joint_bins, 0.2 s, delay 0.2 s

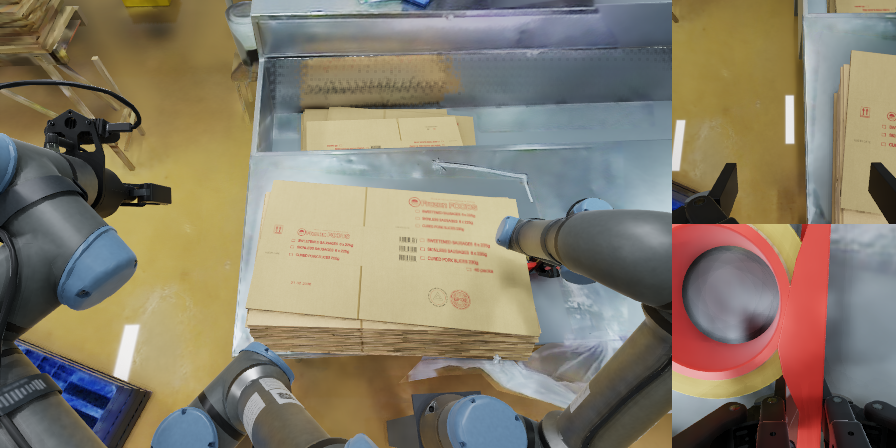R joints -116 -121 -117 -32 90 58, 415 -604 33, -1 0 -100, -100 -9 1, 20. L joints -44 -53 -111 -84 71 41, 373 326 518, 47 1 -88, 1 -100 0, 87. Camera 10 2 1047, 49 -2 -87, -4 -100 0

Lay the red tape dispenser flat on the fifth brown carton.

128 129 128 127 128 128 0 128 128 128 128 128 128 255
